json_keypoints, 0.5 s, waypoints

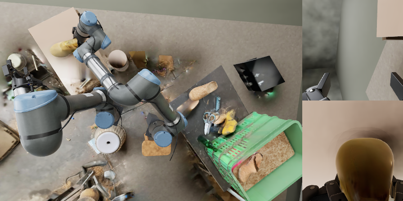R 403 579 33, -39 43 -81, -75 -66 1, 60. L 152 767 200, 71 61 -34, -21 -28 -94, 87. Camera 270 107 1090, -6 -16 -99, 35 -93 13
{"right": {"points": [450.1, 527.6, 130.7, 433.1, 606.0, 32.9, 372.9, 552.9, 33.7]}, "left": {"points": [66.6, 693.2, 241.1, 140.6, 751.8, 149.7, 163.6, 781.5, 249.9]}}

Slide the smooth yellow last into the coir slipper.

{"right": {"points": [486.7, 387.9, 271.7, 454.8, 453.5, 174.4, 425.2, 427.3, 174.5]}, "left": {"points": [66.7, 693.2, 241.2, 140.6, 751.7, 149.5, 163.7, 781.5, 250.3]}}
